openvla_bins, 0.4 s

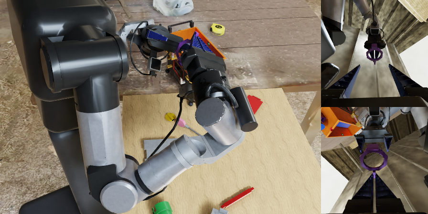R 94 -183 841, -15 -73 66, -88 -21 -43, 7. L 54 -183 919, 36 34 -87, 87 21 44, 89. Camera 895, 0 -69 -73

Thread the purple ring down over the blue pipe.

128 123 126 133 128 128 0 128 128 128 128 128 128 222
